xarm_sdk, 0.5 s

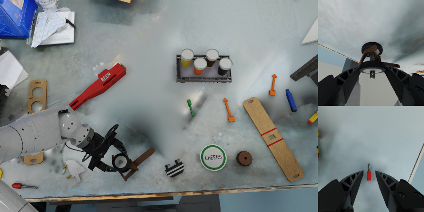R 253 -638 15, 12 -23 -97, -89 -46 0, 32. L 262 139 63, -39 -58 -71, 84 -54 -1, 64. Camera 120 6 1026, 34 -2 -94, -5 -100 0
right.set_servo_cartesian([252.6, -637.5, 14.8, 179.9, -15.0, -62.7])
right.set_gripper_position(306)
left.set_servo_cartesian([261.9, 139.5, 63.3, -179.2, 44.4, 57.7])
left.set_gripper_position(605)

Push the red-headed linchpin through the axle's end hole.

right.set_servo_cartesian([253.0, -637.5, 14.8, 179.9, -15.1, -62.7])
right.set_gripper_position(0)
left.set_servo_cartesian([261.9, 139.6, 63.3, -179.1, 44.3, 57.8])
left.set_gripper_position(216)
